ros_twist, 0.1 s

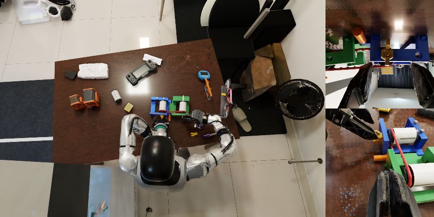R 274 -126 79, 20 91 -36, 98 -21 0, 0. L 270 16 64, 74 3 -67, 4 100 8, 58. Camera 1 -12 1078, 31 2 -95, 1 -100 -1

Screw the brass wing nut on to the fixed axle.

right_twist: {linear: {x: -0.017, y: 0.015, z: -0.007}, angular: {x: 0.04, y: -0.02, z: -0.16}}
right_gripper: {position: 0.000}
left_twist: {linear: {x: 0.075, y: 0.019, z: 0.034}, angular: {x: -0.62, y: 0.01, z: 0.36}}
left_gripper: {position: 0.058}
